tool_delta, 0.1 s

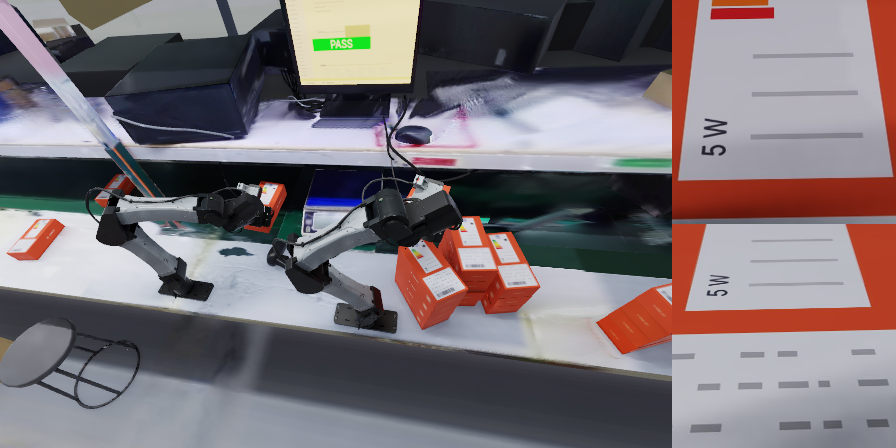R 159 563 472, 35 60 72, 89 5 -46, 87. L -339 722 673, 16 62 77, 97 5 -25, 87. Camera 905, -8 77 63, 100 10 0

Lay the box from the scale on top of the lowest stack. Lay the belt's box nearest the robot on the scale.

R523523503503511490459 L532522492499507493459
